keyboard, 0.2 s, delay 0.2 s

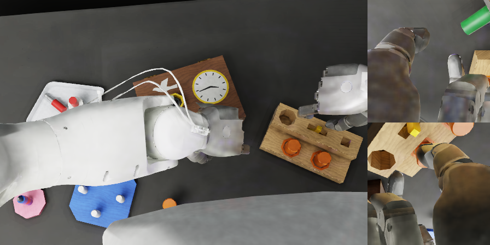R 267 793 231, 0 100 0, 88 0 -47, 27, tips -47 -80 195, -45 -113 195, -22 -77 97, -3 -81 92, 17 -86 82. L 68 811 171, -3 100 8, 94 0 34, 30, tips -44 82 195, -42 119 195, -17 81 98, 1 83 91, 21 85 83. Camera 899, 0 96 27, 100 0 0

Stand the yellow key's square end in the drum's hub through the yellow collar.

R> s1 x1 L> z2
